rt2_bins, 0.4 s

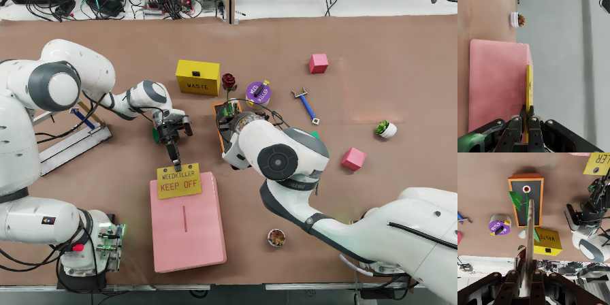R 296 0 336, 65 18 -74, -24 97 3, 12. L 203 207 106, -95 -31 -1, -1 0 100, 4. Camera -77 22 1045, 34 0 -94, -1 -100 0

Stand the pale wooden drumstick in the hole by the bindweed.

0 128 128 106 128 128 129 255 128 128 128 128 128 128 255
